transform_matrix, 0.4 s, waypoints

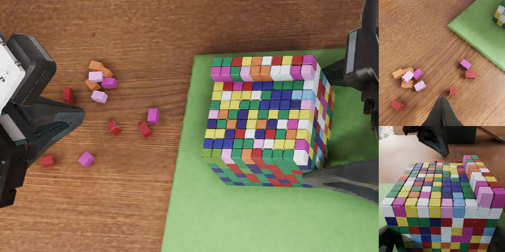R 326 10 28, -2 99 -14, 100 2 0, 81. L 325 227 42, 53 -47 -70, -68 -73 -3, 0. Camera 25 -203 698, 37 41 -83, 18 -91 -37
right matrix: -0.001 1.000 -0.024 0.326 0.136 0.024 0.990 0.010 0.991 -0.002 -0.136 0.028; gripper: 0.081
left matrix: 0.497 -0.683 0.535 0.325 -0.495 -0.729 -0.472 0.227 0.713 -0.030 -0.701 0.042; gripper: 0.000

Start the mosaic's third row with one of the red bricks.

right gripper: 0.078
left matrix: 0.462 -0.727 0.508 0.321 -0.493 -0.687 -0.534 0.217 0.737 -0.004 -0.675 0.040
